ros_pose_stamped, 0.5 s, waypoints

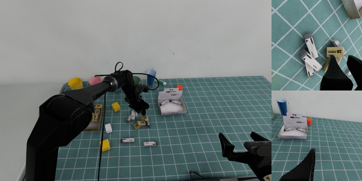R 177 -318 177, 93 -10 -35, -5 -99 15, 100. L 357 7 66, -17 -37 -91, -61 -68 40, 29. Camera 25 49 603, 66 -3 -75, -3 -100 1
right_pose: {position: {x: 0.1769, y: -0.3183, z: 0.1772}, orientation: {x: 0.821, y: 0.022, z: 0.565, w: 0.075}}
right_gripper: {position: 0.0998}
left_pose: {position: {x: 0.3565, y: 0.0066, z: 0.0662}, orientation: {x: 0.917, y: -0.339, z: -0.017, w: 0.210}}
left_gripper: {position: 0.0286}

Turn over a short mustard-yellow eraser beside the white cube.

right_pose: {position: {x: 0.1770, y: -0.3184, z: 0.1775}, orientation: {x: 0.821, y: 0.022, z: 0.565, w: 0.075}}
left_pose: {position: {x: 0.3528, y: 0.0050, z: 0.0671}, orientation: {x: 0.916, y: -0.339, z: -0.022, w: 0.212}}
left_gripper: {position: 0.0304}
